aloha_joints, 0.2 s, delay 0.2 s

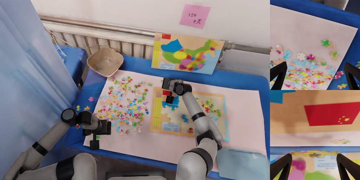R joints -31 29 -26 -79 -105 -41 -42, 618 -250 44, 57 -16 -80, 27 96 -1, 70. L joints -4 74 -7 -141 -23 -51 -91, 306 178 109, -2 -2 -100, 0 100 -2, 89. Camera -3 6 1101, 49 -2 -87, -4 -100 0
[-0.072, 1.284, -0.130, -2.456, -0.405, -0.883, -1.595, 0.99, -0.544, 0.511, -0.451, -1.374, -1.835, -0.708, -0.741, 0.77]

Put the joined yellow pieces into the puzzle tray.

[-0.072, 1.284, -0.130, -2.456, -0.405, -0.883, -1.595, 0.99, -0.474, 0.789, -0.522, -1.634, -1.654, -0.600, -0.785, 0.73]
